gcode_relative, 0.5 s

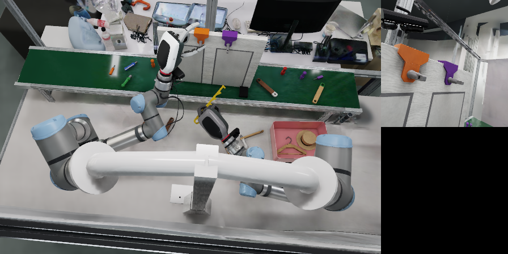R 471 -18 326, 70 28 -65, 30 72 63, 15, tips -36 113 197, -34 144 198, -24 122 123, -46 121 109, -64 115 91. L 574 43 761, 18 -94 28, 25 31 92, 90, tips 36 78 204, 29 183 204, 26 121 119, 47 120 105, 66 113 87. Camera -203 24 1623, 40 3 -92, 8 -100 0

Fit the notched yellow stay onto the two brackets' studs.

T1 G91 G1 X53.8 Y-5.1 Z136.2 A15.9 B-20.4 C-18.7 S0.0
T2 G91 G1 X0.2 Y-1.6 Z-1.4 A0.7 B-0.2 C0.2 S96.5
